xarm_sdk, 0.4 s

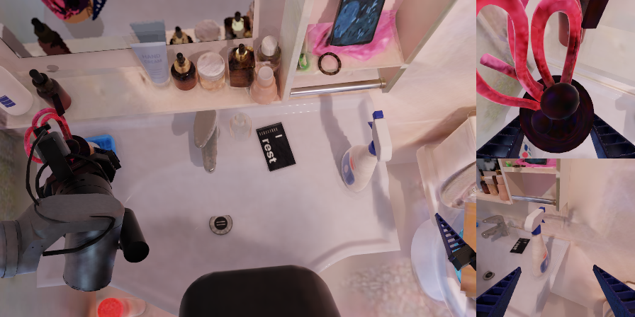R 239 -423 248, 89 36 -28, 38 -92 2, 103. L 397 272 220, 68 34 -65, 43 -90 -2, 75. Camera 131 -9 1024, 28 -3 -96, -10 -100 0
right.set_servo_cartesian([238.8, -422.8, 248.0, 175.5, -73.6, 26.7])
right.set_gripper_position(850)
left.set_servo_cartesian([397.3, 271.6, 219.8, -177.9, -49.1, 23.6])
left.set_gripper_position(617)

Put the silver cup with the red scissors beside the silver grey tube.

left.set_servo_cartesian([416.2, 235.4, 292.0, -179.3, -49.5, 8.0])
left.set_gripper_position(489)
